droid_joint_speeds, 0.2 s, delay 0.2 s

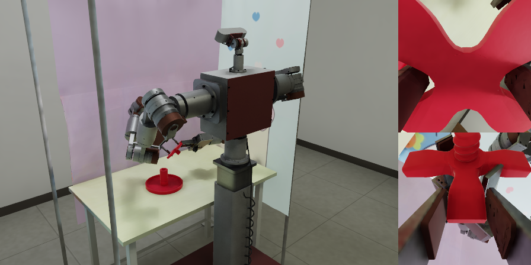R joints -19 114 59 70 -47 -112 -123, 395 10 216, 11 99 11, -76 1 65, 30. L joints -125 -99 125 -80 -66 113 -26, 382 67 201, -57 -48 -67, -32 -62 72, 61. Camera -1038 1079 935, 72 -60 -34, -64 -77 0

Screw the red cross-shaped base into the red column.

[0.01, -0.01, -0.02, -0.01, -0.01, -0.01, 0.01, 0.45, 0.00, 0.00, 0.00, 0.00, 0.00, 0.00, 0.00, 0.31]
